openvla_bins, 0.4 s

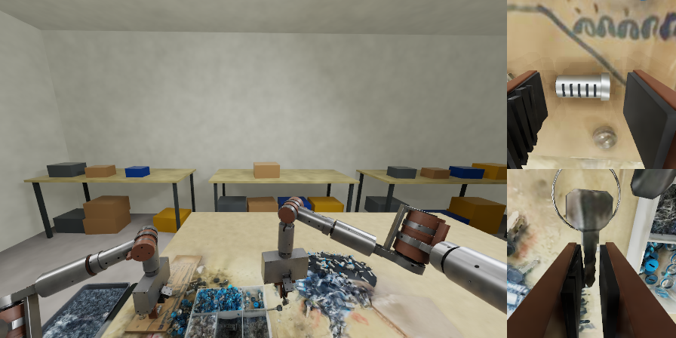R 99 415 584, -1 98 21, -99 2 -17, 9. L -337 483 603, -1 98 21, 5 22 -98, 43. Base. Camera 634, 1 -98 -21

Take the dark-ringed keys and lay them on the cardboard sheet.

128 128 128 128 128 128 11 146 85 119 129 132 112 153 128 128 128
